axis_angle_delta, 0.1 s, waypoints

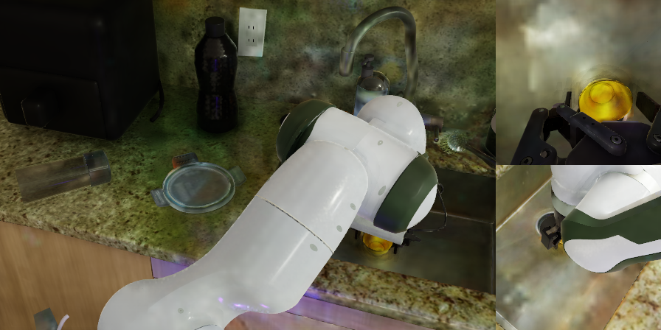R 455 -552 20, 9 -11 -99, 78 63 0, 90. Camera -399 77 1032, 74 -27 -61, -34 -94 0

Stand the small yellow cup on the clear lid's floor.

position: 0.1 -0.2 -0.1; rotation: -0.49 0.45 -0.75 0.2; gripper: 8.9
